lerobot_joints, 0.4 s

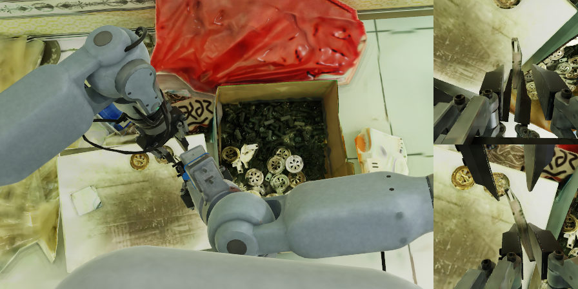R joints -12 66 -82 110 92 -12 62, 297 76 161, 41 30 -86, 60 -80 0, 12. L joints 35 -50 21 -98 -156 -3 -85, 320 104 186, -22 -27 -94, 77 -64 0, 26. Camera 98 13 1178, 24 2 -97, 10 -100 0
{"right_j1.pos": -11.6, "right_j2.pos": 65.9, "right_j3.pos": -81.7, "right_j4.pos": 110.0, "right_j5.pos": 92.5, "right_j6.pos": -12.1, "right_j7.pos": 61.9, "right_grip.pos": 12, "left_j1.pos": 35.2, "left_j2.pos": -50.0, "left_j3.pos": 20.9, "left_j4.pos": -98.3, "left_j5.pos": -155.6, "left_j6.pos": -2.5, "left_j7.pos": -84.8, "left_grip.pos": 26}

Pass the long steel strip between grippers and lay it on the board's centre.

{"right_j1.pos": -11.7, "right_j2.pos": 66.1, "right_j3.pos": -81.7, "right_j4.pos": 109.8, "right_j5.pos": 92.6, "right_j6.pos": -12.1, "right_j7.pos": 61.8, "right_grip.pos": 0, "left_j1.pos": 34.6, "left_j2.pos": -49.9, "left_j3.pos": 22.4, "left_j4.pos": -98.1, "left_j5.pos": -155.5, "left_j6.pos": -2.8, "left_j7.pos": -83.7, "left_grip.pos": 25}
